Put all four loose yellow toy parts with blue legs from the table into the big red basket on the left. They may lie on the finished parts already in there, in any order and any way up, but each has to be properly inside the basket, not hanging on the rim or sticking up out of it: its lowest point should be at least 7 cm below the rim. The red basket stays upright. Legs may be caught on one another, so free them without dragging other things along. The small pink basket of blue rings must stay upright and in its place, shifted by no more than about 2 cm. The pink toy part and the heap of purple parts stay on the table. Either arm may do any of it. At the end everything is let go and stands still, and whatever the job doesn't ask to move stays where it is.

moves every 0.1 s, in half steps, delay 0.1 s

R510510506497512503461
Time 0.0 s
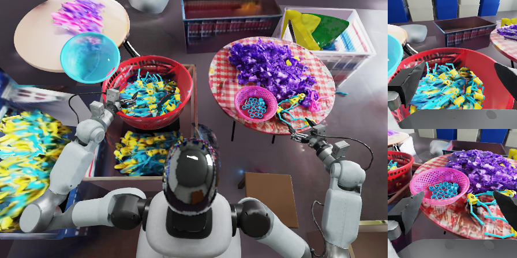C562 R614711375471528591595499531092e618724224 L423707416531525592595502467093e359719271

R520520513493524504461
R519526516491532504469e497484486
R519528518491534506488e501474487
R519534516489536505500
R519536518489536505500
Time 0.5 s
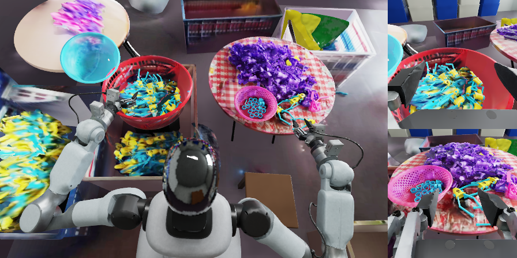C562 R622717379494533594600504504054e618721223 L423707416531525592595502467093e359719271

R515532519489534505500e523466517
R518530520489534505500e531448523
R521534519489536505500
R520532520489536505500
R518534520489534505500
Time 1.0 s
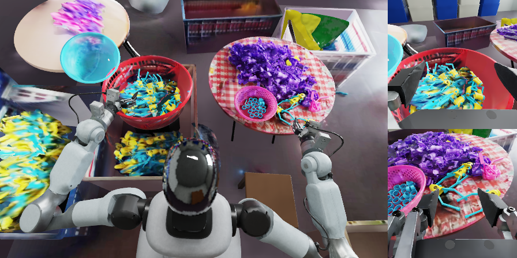C562 R630725383524542587595509469054e624714230 L423707416531525592595502467093e359719271

R518530522491534504500e541446572
R521534519489536505500e538444583
R525534518487536505500
R528532520489536507500
R530532521489538505500
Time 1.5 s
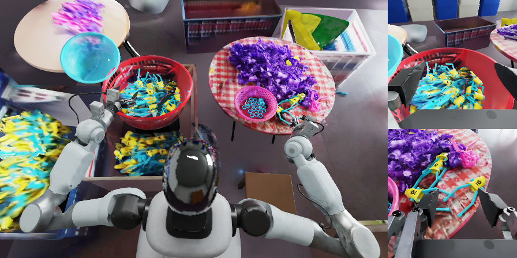C562 R636732388549551571579510439054e633703251 L423707416531525592595502467093e359719271

R530536521489538505500
R528534522489536505500
R532534519487538505500
R534532518489538505500
R534530518491536504500
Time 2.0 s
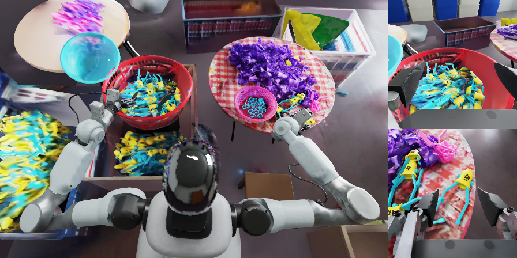C562 R643740392565560546553507416054e635691277 L423707416531525592595502467093e359719271

R531528515491532504500
R524522512493526504500
R523512509494522501500
R520508507494518501500
R518506508496516501500
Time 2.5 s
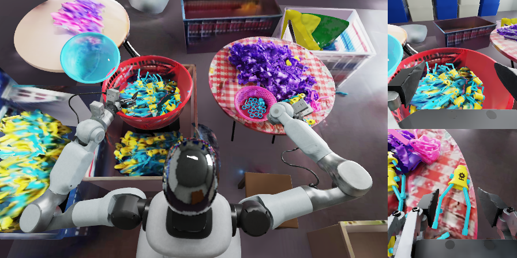C562 R648746396571565525532502405054e631682295 L423707416531525592595502467093e359719271

R516506506498514500500
R514508505496514501500
R511506503496510501500e482470525
R511502503498508500500
R511502501498508500500
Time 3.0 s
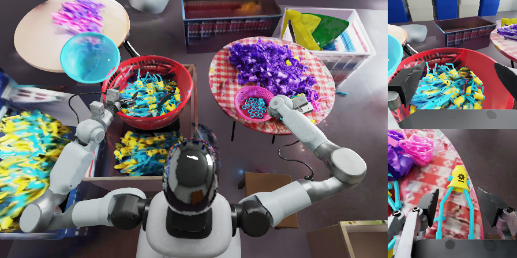C562 R650749397572567516522500402054e627676302 L423707416531525592595502467093e359719271

R507502502
R504502501e494488508
Re495490503
hold
hold
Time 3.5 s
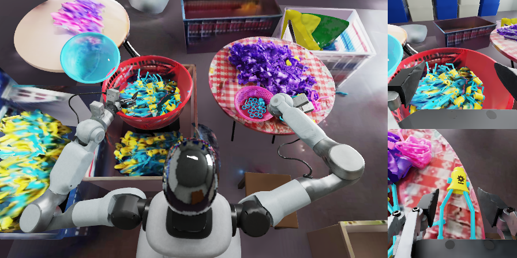C562 R651749397572568513519499402054e625674305 L423707416531525592595502467093e359719271

hold
R519514501502504493500
R536530503503508487500
R547544498499506490500
R550544502499504494500e490502519
R544534501e491498515
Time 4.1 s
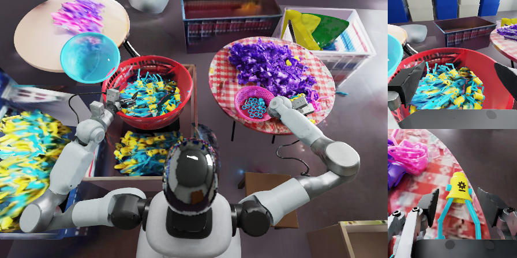C562 R658754398577563512516500401054e625675308 L423707416531525592595502467093e359719271

R535526501
R519514501500502498460
R507508496500500498460
R500502498500500500460
R500502498498500500467
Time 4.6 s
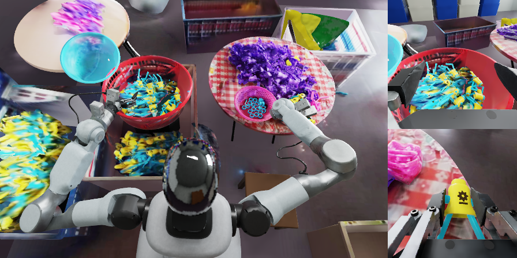C562 R664758399578562511514500401035e624675309 L423707416531525592595502467093e359719271

R500502498498500500467
R500502500500500500467
R500484500
R500466500
R500434500
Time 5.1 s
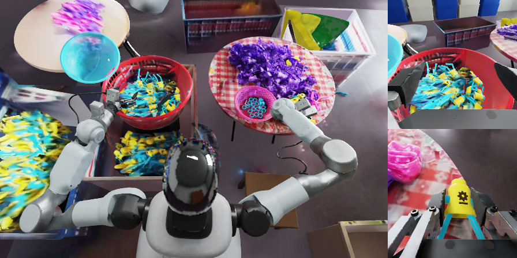C562 R664757399578562511514499401035e624674309 L423707416531525592595502467093e359719271

R500416500
R499402504
R497400505e493458481
R497438505e493468489
R501476504
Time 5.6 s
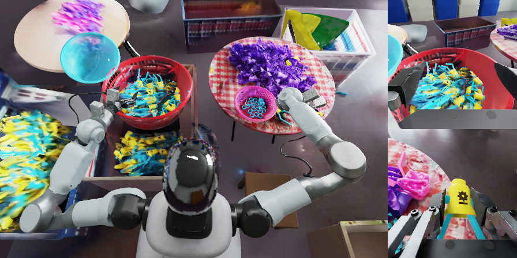C562 R664737399578562511514500401035e624668304 L423707416531525592595502467093e359719271

R503502497
hold
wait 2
R474486503500490500490
R448472505501480498490
R448470507501482498490
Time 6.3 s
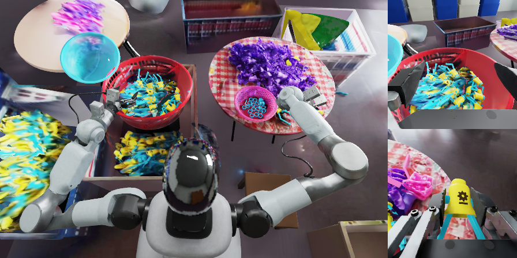C562 R661734399578561514518500402034e624666303 L423707416531525592595502467093e359719271

R444478506501480498490
R438476508501478498490e496470478
R426474511501474498490e492464477
R427474513501476498490
R425484515500476498490
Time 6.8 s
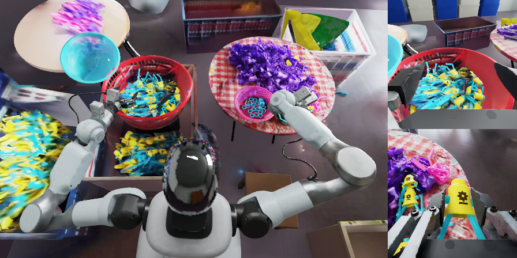C562 R646728401575560529536501407034e623661298 L423707416531525592595502467093e359719271

R424488518500476498490
R423492522500476500490e485472504
R423496522500478500490e482470509
R429498520500480498490
R427504521500480500490
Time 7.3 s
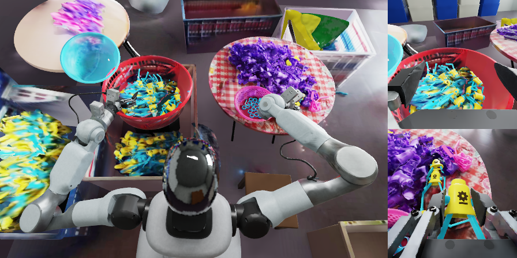C562 R628726406568560543553500415034e621656298 L423707416531525592595502467093e359719271

R423506522500478500490
R423508522498478500490
R423508522498478499490
R424508524498480499490
R425508521498480500490
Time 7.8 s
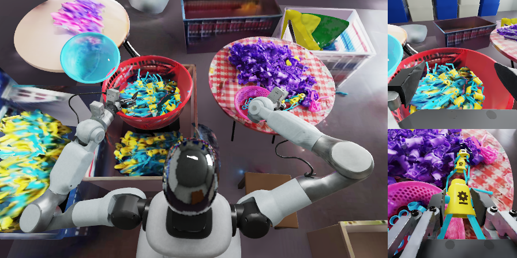C562 R610728411560560553567499426034e618654302 L423707416531525592595502467093e359719271

R425508521500478500490
R425508521500478500490
R425508521498478499490
R425506521498480499490
R423508522498480500490
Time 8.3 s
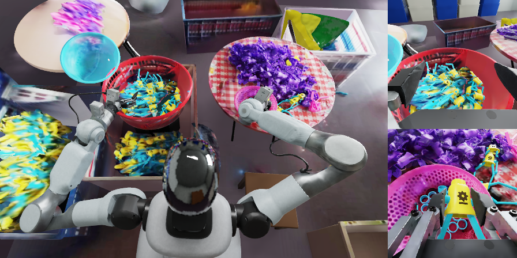C562 R593729417549560563579498439034e614652307 L423707416531525592595502467093e359719271

R423508522498478500490
R427508521500478500490e492512525
R425508521500478500490e492516527
R424510519498480500490
R425506521498480500490
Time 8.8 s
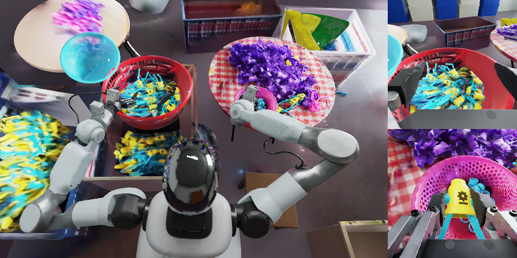C562 R574732422537561570589498455034e611653314 L423707416531525592595502467093e359719271

R426504525500480500490
R428506525500480500490e489518530
R427506523500480498490e492524531
R427508521498480500490
R425506523498480500490
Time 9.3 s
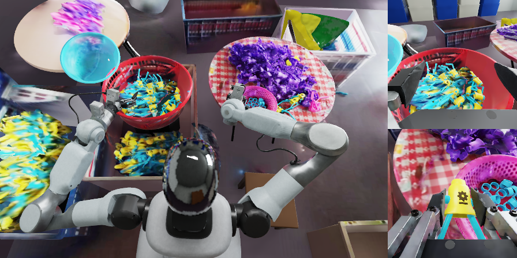C562 R556733428525562575596497471034e607655321 L423707416531525592595502467093e359719271

R428502525500480500490
R428504525500480500490
R429504522500480500490e484516527
R429504522500480500490e484518527
R427506523500480500490
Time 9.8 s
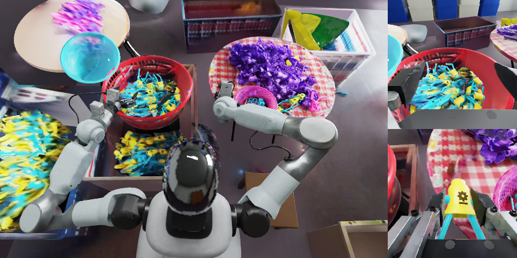C562 R538735433511563577599496489034e601657327 L423707416531525592595502467093e359719271

R427506523500480500490
R427506523500480500490
R428504525500480500490
R430504524498480500490
R430504524498480500490
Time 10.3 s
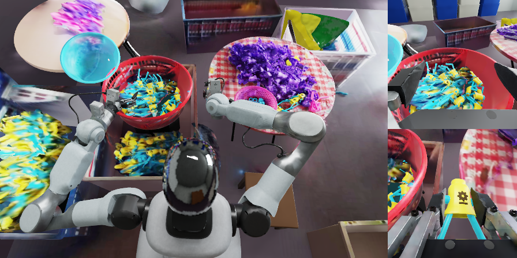C562 R520737439497564577600496507034e595658334 L423707416531525592595502467093e359719271

R430504524500482500490
R428504525500482500490
R428504525500480500490
R430502526500480500490
R432504524500480500490
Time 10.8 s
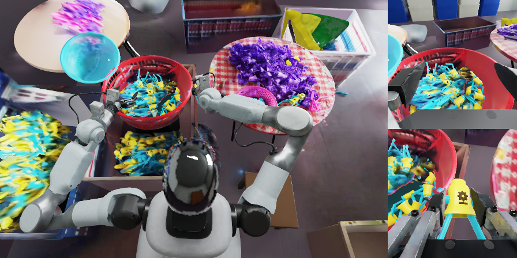C562 R502739444483565574597497525034e586660340 L423707416531525592595502467093e359719271

R430504524500482500490e468522527
R430506524500482500490e468526527
R427506523499480502490
R430504524500480500490
R431502528500482500490
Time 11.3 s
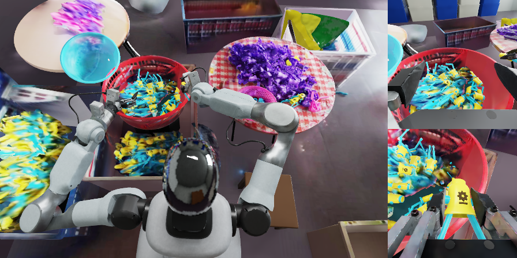C562 R484741449470565569591497542034e578664346 L423707416531525592595502467093e359719271

R430504524500482500490
R434512525500480500490
R434520525498478500490e458538523
R439526526498478500490e457542524
R446536522498484500490
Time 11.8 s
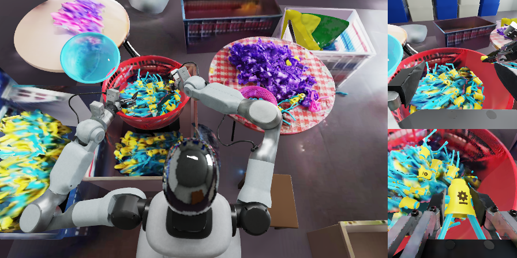C562 R467744454457566561580497559034e566670351 L423707416531525592595502467093e359719271

R454548520498490500490
R459558517498490499490
R472566513498494499490
R487568512498500499490
R491574506495502497490
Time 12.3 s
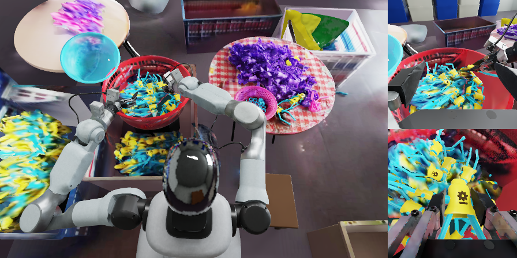C562 R456757458452567556575498566034e556680356 L423707416531525592595502467093e359719271

R493574504e484558510
R497568503e492558508
R500562500496500501490
R498544500
R499522502
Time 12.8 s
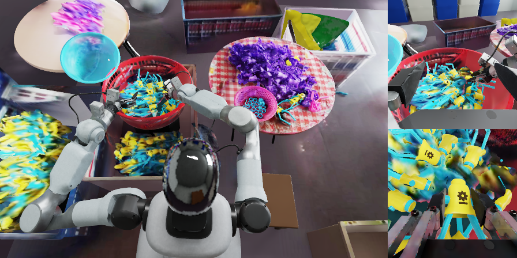C562 R455774458453570554575499566034e552691357 L423707416531525592595502467093e359719271

R500522500500500498490
R499522502
R496524499
R496518499
R498514500498500500490
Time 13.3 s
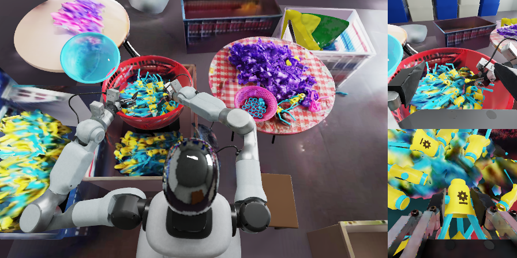C562 R455780458453570554575499566034e552696358 L423707416531525592595502467093e359719271

R498516499
R498514499
R498510499
R498504500500500500520
R496504501500500500520
